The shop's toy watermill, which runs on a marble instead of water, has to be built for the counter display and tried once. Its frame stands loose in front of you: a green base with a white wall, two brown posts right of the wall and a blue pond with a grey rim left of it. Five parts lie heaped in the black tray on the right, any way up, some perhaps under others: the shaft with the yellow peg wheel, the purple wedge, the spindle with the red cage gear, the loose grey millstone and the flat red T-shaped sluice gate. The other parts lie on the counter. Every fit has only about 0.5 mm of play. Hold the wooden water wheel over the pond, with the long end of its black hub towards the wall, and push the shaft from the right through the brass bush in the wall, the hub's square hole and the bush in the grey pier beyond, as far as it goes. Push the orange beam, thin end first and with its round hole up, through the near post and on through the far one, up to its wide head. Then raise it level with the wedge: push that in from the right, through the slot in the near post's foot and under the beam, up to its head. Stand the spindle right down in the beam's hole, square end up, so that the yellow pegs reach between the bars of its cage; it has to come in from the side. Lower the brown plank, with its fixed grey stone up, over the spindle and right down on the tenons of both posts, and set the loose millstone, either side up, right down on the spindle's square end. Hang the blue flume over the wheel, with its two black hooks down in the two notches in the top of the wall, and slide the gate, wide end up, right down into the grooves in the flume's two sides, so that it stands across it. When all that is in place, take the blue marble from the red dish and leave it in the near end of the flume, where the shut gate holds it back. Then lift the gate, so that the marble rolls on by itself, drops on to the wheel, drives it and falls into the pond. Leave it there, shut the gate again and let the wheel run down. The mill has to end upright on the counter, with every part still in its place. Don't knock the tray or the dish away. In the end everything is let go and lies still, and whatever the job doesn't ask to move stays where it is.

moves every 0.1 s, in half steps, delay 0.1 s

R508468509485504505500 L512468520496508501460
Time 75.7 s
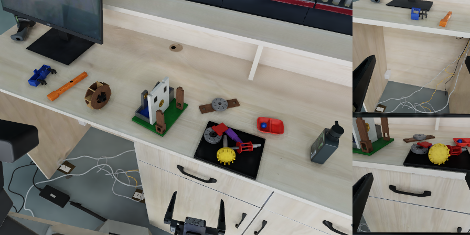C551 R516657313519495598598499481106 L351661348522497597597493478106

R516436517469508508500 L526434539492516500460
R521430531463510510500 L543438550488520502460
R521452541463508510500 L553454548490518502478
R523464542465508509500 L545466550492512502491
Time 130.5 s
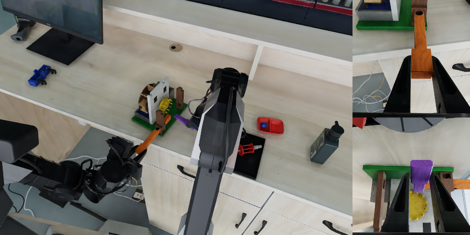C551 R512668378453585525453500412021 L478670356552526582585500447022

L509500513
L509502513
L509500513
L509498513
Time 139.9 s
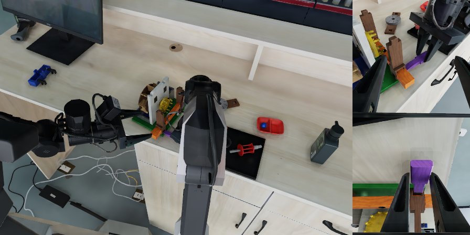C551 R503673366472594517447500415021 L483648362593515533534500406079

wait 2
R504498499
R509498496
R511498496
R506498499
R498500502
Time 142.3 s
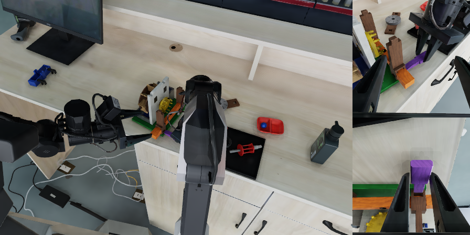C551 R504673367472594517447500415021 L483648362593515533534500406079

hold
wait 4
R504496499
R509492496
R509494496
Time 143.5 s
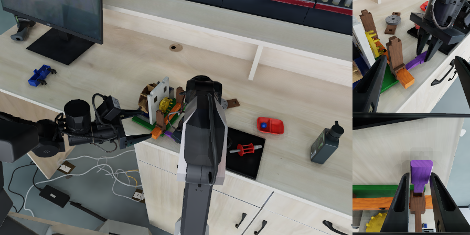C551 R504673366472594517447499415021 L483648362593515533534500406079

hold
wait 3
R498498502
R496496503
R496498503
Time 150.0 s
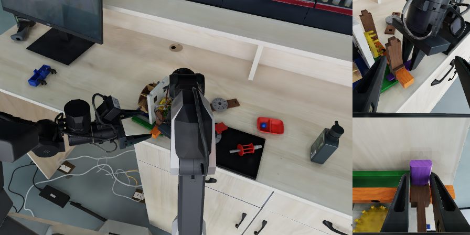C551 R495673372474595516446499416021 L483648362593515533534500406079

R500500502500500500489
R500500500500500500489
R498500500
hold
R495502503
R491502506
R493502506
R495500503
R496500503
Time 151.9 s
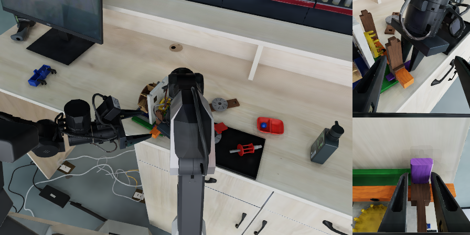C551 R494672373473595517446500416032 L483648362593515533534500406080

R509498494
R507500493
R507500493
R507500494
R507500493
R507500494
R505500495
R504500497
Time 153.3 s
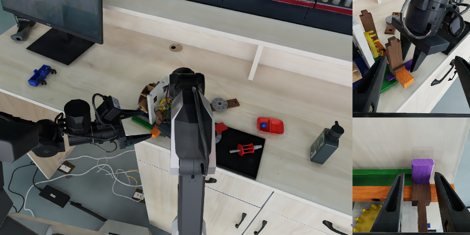C551 R495672371473595514446498416033 L483648362593515533534500406080

R539442492508494498500
R557456490514486497500
R553472489510492498500
R554478485512490500500
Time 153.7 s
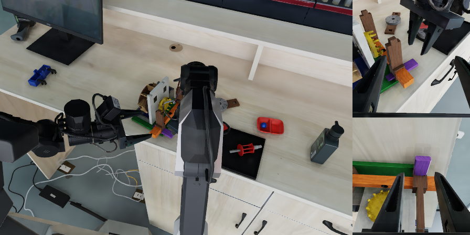C551 R505664369474595517452503412033 L483648362593515533534500406080

R561480479514482499500
R572482475516484497500
R545488483510494498500
R543488483510494498500
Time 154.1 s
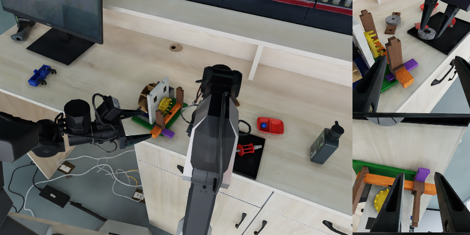C551 R516661365473594522462511408033 L483648362593515533534500406080

R555486479516482497500
R567486476515486495500
R569490478517486494500
R570492482519482492500
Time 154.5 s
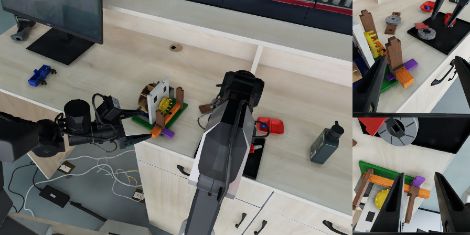C551 R526659361472592528478522405033 L483648362593515533534500406080

R560496486513488493500
R562500491515488493500
R569506496516484491500
R569508496514490491500
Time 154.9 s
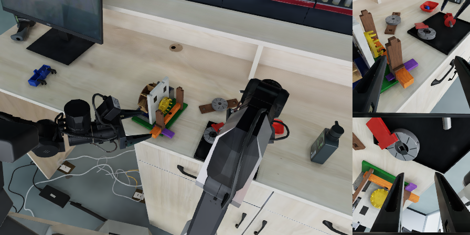C551 R538659358474590535492534406033 L483648362593515533534500406080

R569510496513490491500
R573512495514486489500
R573512495514488489500
R547508499509494494500
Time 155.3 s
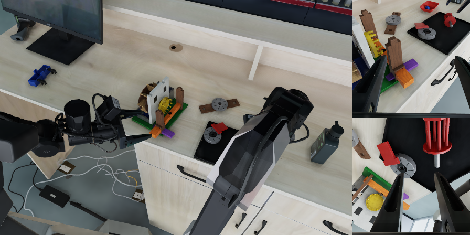C551 R551661357477588541505543410033 L483648362593515533534500406080

R536506499507496494500
R536506497507492493500
R538506494507494493500
R532504496507496494500
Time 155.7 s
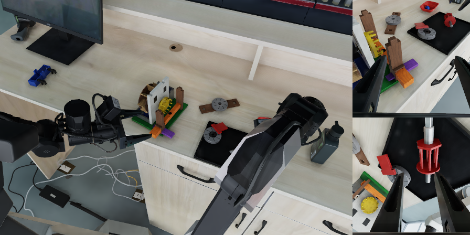C551 R558662355478588543511546412033 L483648362593515533534500406080

R524504497505498497500
R520504498504498497500
R518502500504496497500
R518502500505496495500
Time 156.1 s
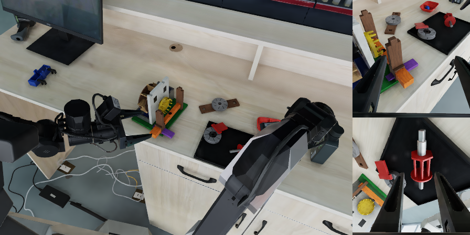C551 R562663354479587545515548414033 L483648362593515533534500406080

R518502498503498495500
R516502499504498497500
R508502500
R505502503
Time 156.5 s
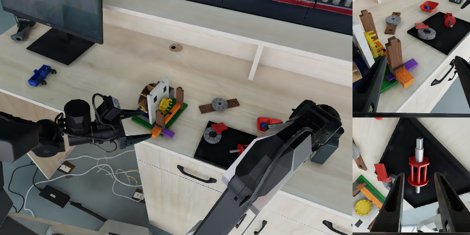C551 R564663354480587546517549415033 L483648362593515533534500406080

R503500504
R503500504
R501498504
R503498504
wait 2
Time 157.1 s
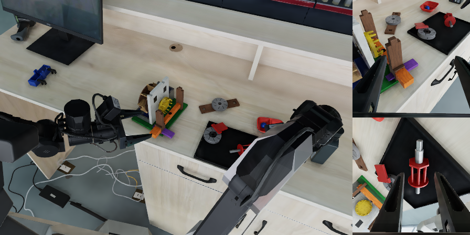C551 R564663354480586546517550415033 L483648362593515533534500406080

hold
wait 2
R494520509500500500490
R489534517500500500490
R482538514498500502495
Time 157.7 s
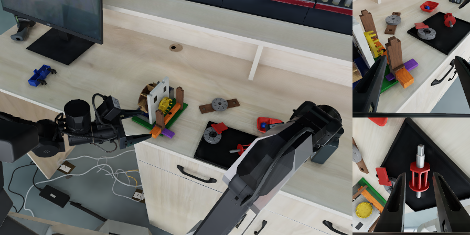C551 R565666356481586547517550415025 L483648362593515533534500406080

R486524511
R491520508
R494520509
R491518508
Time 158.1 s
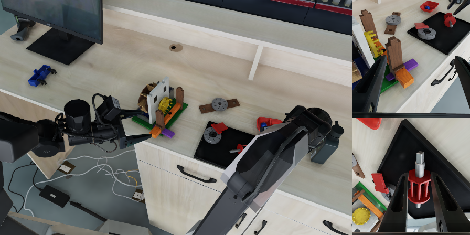C551 R563670358481586548516551415024 L483648362593515533534500406080

R491518508
R491516508
R493514506
R493512504
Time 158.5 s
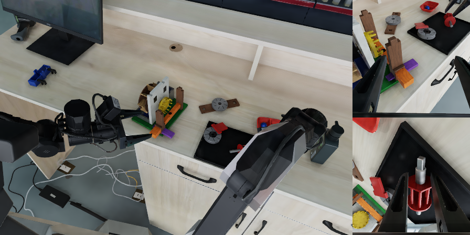C551 R562673359481586548517551415024 L483648362593515533534500406080

R493514504
R494510501
R496506501
R498504498498500500476
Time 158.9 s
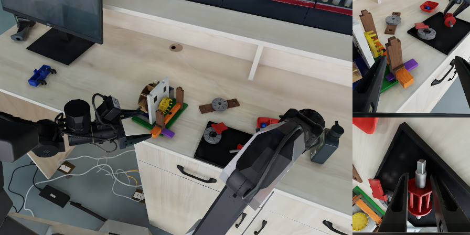C551 R562674360481586548517551416024 L483648362593515533534500406080

R498504498498500500476
R498504498498500500489
R498504498498500500489
R498504498498500500489
R498504498
R498504498
R498504500
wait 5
R495466503502498500490
R491430506506496499490
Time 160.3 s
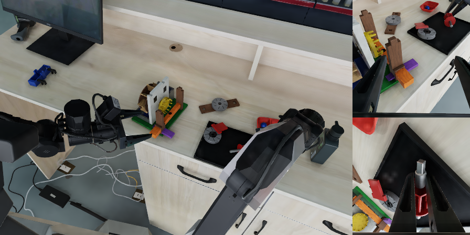C551 R561673359480586546516549414011 L483648362593515533534500406080

R491428516517490492490
R488444521526486489490
R483462518526484489490
R480470514526484489490
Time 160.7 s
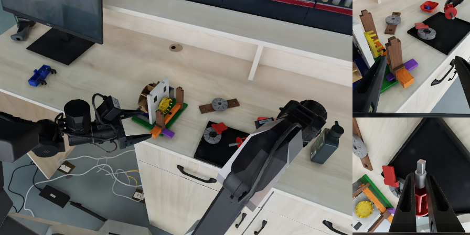C551 R559665362479582554526558422011 L483648362593515533534500406080

R477470515530482488490
R472468514534478485490
R468468513533478483490
R465468509533478483490
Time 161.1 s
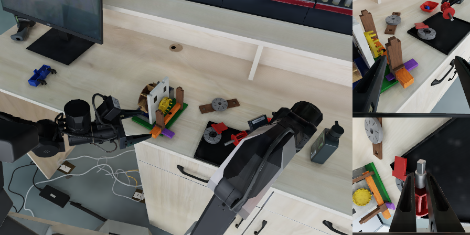C551 R554662365478572566541568439011 L483648362593515533534500406080

R463468508533478483490
R466468505533478483490
R465468507533478481490
R465470509533480481490
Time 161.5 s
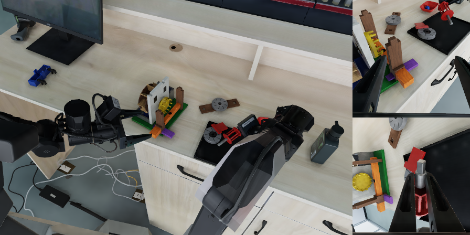C551 R548658367474560576557573462012 L483648362593515533534500406080

R464472512533478481490
R466474511531478481490
R468476513531478481490
R468476515532478479490
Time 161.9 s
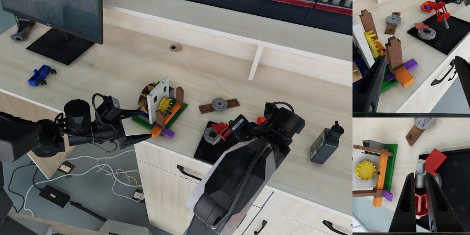C551 R541655370468547582570571486012 L483648362593515533534500406080

R467476517531478479490
R465476517529478482490
R465478519531478481490
R465482519531478481490
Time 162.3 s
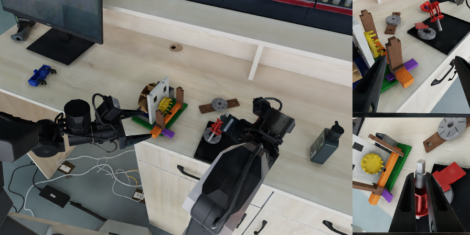C551 R535652373462535586579561510012 L483648362593515533534500406080

R463484520529478484490
R464486522529478484490
R462488522529478482490
R459490521529478482490
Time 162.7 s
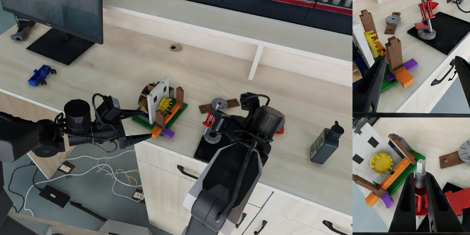C551 R528649377453523585583546533012 L483648362593515533534500406080

R455488519529476484490
R455488517529476484490
R452488514529476484490
R451490510529476484490
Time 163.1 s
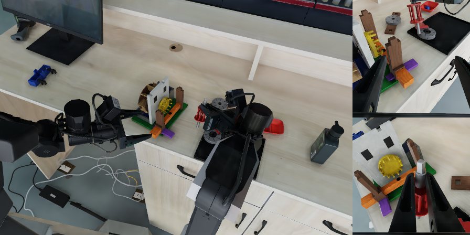C551 R519647381442512581580527553012 L483648362593515533534500406080

R452490506528478486490
R458492503524480489490
R465494501520484490490
R471494500516488491490
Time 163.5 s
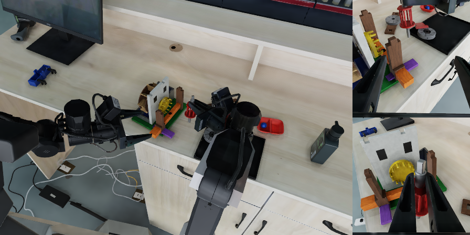C551 R511646382433504574574510566012 L483648362593515533534500406080

R475494499513490493490
R479494498511490496490
R483496497511492496490
R485496499509494496490
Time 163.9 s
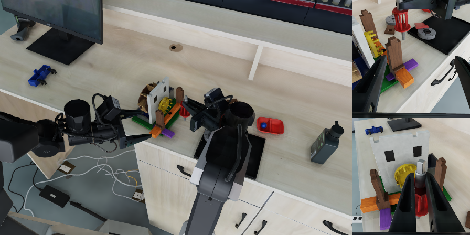C551 R507646382430502571571502570012 L483648362593515533534500406080

R486496503505496497490
R487494505
R491492504
R495492503
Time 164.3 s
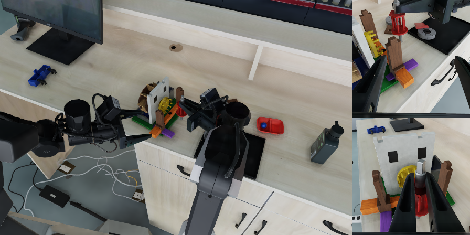C551 R505646382429501570570501571012 L483648362593515533534500406080

R498494500
R500494500
R500494500
R500492500
R500494500
R500494500
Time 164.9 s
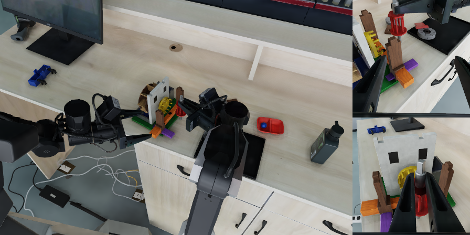C551 R504646382429501570570501571012 L483648362593515533534500406080

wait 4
R487498509500496500490
R475498519500492502490
R470498522500492502490
R473504520
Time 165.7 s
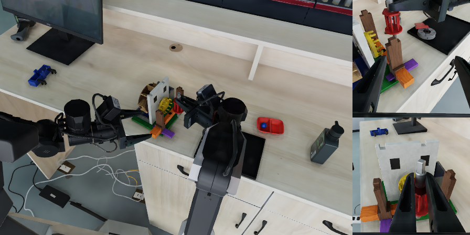C551 R501644385426500567567500574012 L483648362593515533534500406080

R484502511
R486500509
R486500511
R487502509
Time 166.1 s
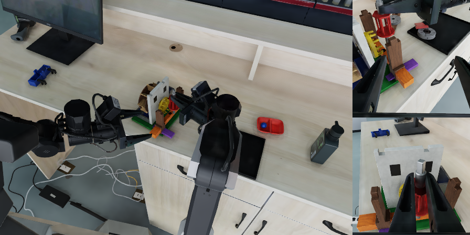C551 R498644387425500567567499575012 L483648362593515533534500406080

R489504506
R489506508
R491508504
R496512501
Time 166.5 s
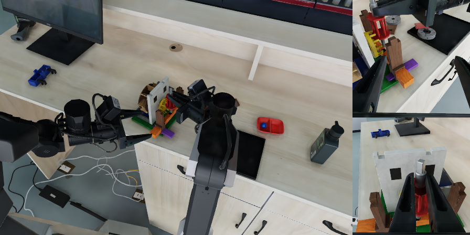C551 R496645388425500566566500575012 L483648362593515533534500406080

R500510500
R500512500
R500508500
R500506500
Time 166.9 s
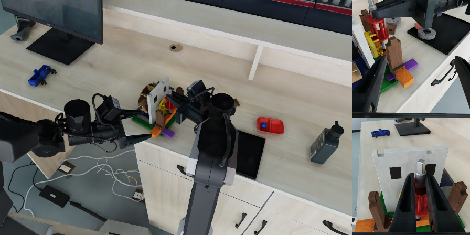C551 R496645388425500566566499575012 L483648362593515533534500406080

R500504500
hold
R502504500
hold
hold
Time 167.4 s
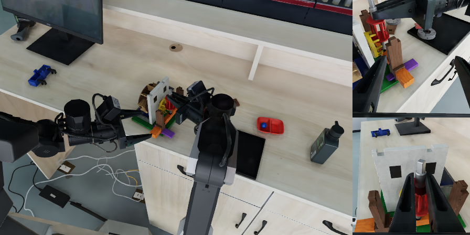C551 R496646388425500566566500575012 L483648362593515533534500406080

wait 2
R498500502
R496498503
hold
R498500500
R500502500
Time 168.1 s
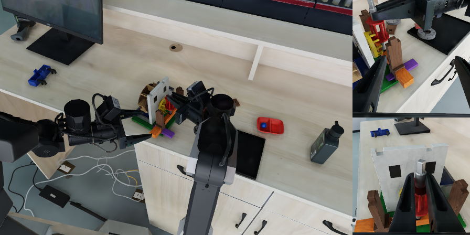C551 R496646388426500567567500574012 L483648362593515533534500406080

hold
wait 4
R500502500
R500506498
R498508498
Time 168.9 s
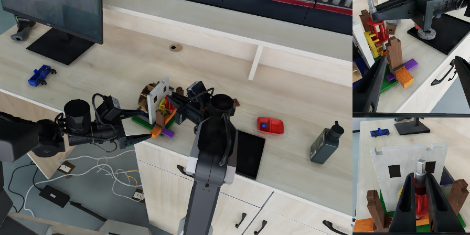C551 R496646389426500567567500574012 L483648362593515533534500406080

R498510500
R498514500
R498518500
R500518502
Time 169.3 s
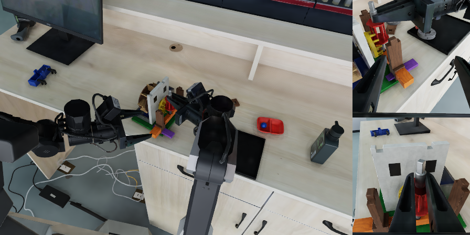C551 R496647388425499566566498575012 L483648362593515533534500406080

R501520504
R500500500500500500490
hold
hold
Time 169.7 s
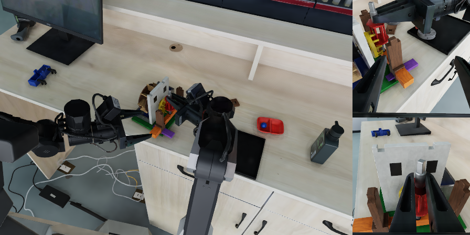C551 R496647388425498566566498575011 L483648362593515533534500406080

hold
R500500500
R500496498
R500498498
R500504498
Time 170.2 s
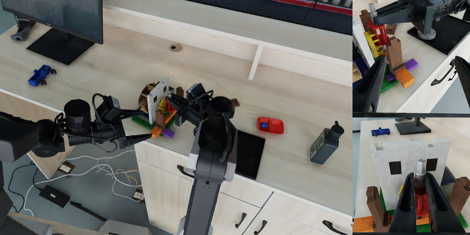C551 R496648388425499566566499575012 L483648362593515533534500406080

R502506500
R504504499
R502500498
R497498496
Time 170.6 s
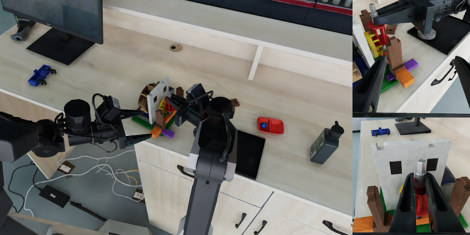C551 R496648388425499566566499575012 L483648362593515533534500406080

R498504498
R500512500
R500510500
R500512502
R500510502
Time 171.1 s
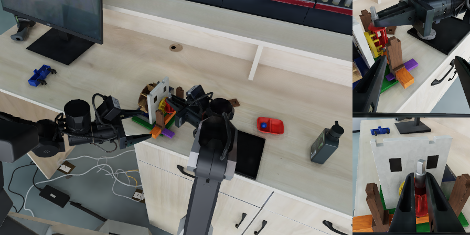C551 R496649388425499566566499575012 L483648362593515533534500406080

R500512502
R500512500
R500510500
R500506500
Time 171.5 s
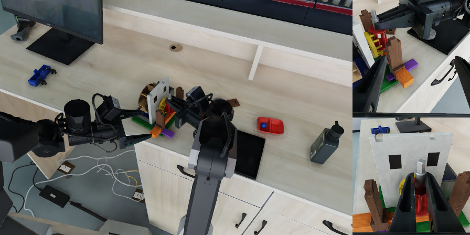C551 R496650388425498566566498575011 L483648362593515533534500406080

R500508502
R500506502
R500506502
R500506502
